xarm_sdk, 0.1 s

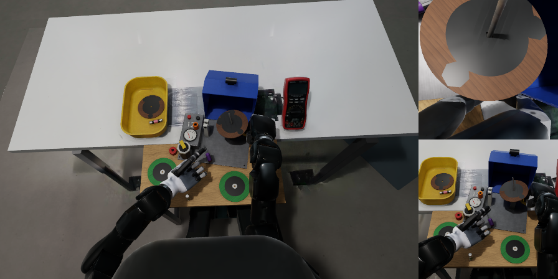R 532 -115 56, 25 29 -92, 95 -24 18, 0, tips -6 97 165, -6 127 173, -16 96 119, -34 97 119, -51 98 109. L 440 32 130, 57 -74 35, 41 -11 -91, 34, tips -14 91 170, -15 149 177, 1 103 121, 22 107 121, 38 109 117. Camera 154 -11 853, 40 3 -91, -2 -100 -5
right.set_servo_cartesian([531.6, -114.8, 56.3, 168.7, -19.5, 79.7])
right.set_gripper_position(0)
right.move_thumb(-5.6, 97.2, 165.0)
right.move_index(-5.5, 126.6, 173.2)
right.move_middle(-16.3, 96.4, 119.1)
right.move_ring(-33.9, 97.2, 118.6)
right.move_little(-50.8, 97.6, 108.6)
left.set_servo_cartesian([439.5, 32.3, 130.0, -68.9, 14.0, -137.0])
left.set_gripper_position(302)
left.move_thumb(-14.0, 91.1, 170.2)
left.move_index(-15.0, 148.8, 177.1)
left.move_middle(1.1, 103.1, 121.5)
left.move_ring(21.8, 106.9, 120.9)
left.move_little(37.6, 109.4, 117.4)

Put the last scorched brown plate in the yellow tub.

right.set_servo_cartesian([530.6, -113.8, 52.1, 169.8, -19.5, 79.4])
right.move_thumb(-5.5, 97.1, 165.1)
right.move_index(-5.5, 126.3, 173.1)
left.set_servo_cartesian([463.0, 16.6, 121.8, -72.4, 5.7, -138.6])
left.set_gripper_position(356)
left.move_thumb(-13.9, 91.8, 170.1)
left.move_index(-14.9, 148.0, 177.0)
